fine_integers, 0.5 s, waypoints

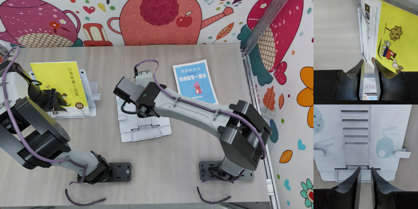R 221 64 88, 40 5 -91, 16 -99 1, 16. L 241 398 83, 1 1 -100, 100 2 1, 18. Camera -23 28 810, 35 0 -94, -2 -100 -1
22085,6411,8801,-30422,-2446,-6499,1611,24109,39789,8344,21916,22450,211,1778

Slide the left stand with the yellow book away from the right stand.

22086,6411,8801,-30422,-2446,-6499,1612,23921,39380,5753,21901,22523,-132,1762
